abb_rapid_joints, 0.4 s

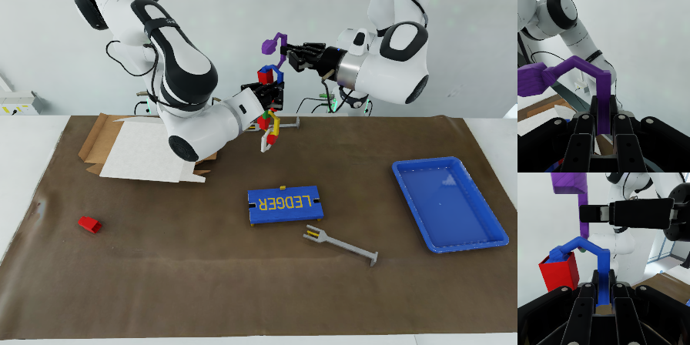R joints -9 23 38 -92 61 77 -121, 381 33 344, -77 62 -14, 61 78 12, 14. L joints -33 -10 13 -120 -73 73 119, 311 54 406, -61 -78 -12, -77 63 -10, 14. Camera 1041 -46 876, -58 3 -82, 2 100 2
T_ROB_R: MoveAbsJ [-9.2,23.4,37.6,-91.8,60.7,76.9,-121.0], vmax, fine, tool0;
T_ROB_R: g_MoveTo 14.0;
T_ROB_L: MoveAbsJ [-32.9,-9.6,12.5,-119.5,-72.9,72.6,119.5], vmax, fine, tool0;
T_ROB_L: g_MoveTo 13.7;

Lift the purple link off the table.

T_ROB_R: MoveAbsJ [-8.8,23.6,37.8,-91.8,60.8,76.9,-120.9], vmax, fine, tool0;
T_ROB_R: g_MoveTo 0.2;
T_ROB_L: MoveAbsJ [-33.5,-5.9,12.0,-114.7,-73.8,73.1,117.9], vmax, fine, tool0;
T_ROB_L: g_MoveTo 0.0;
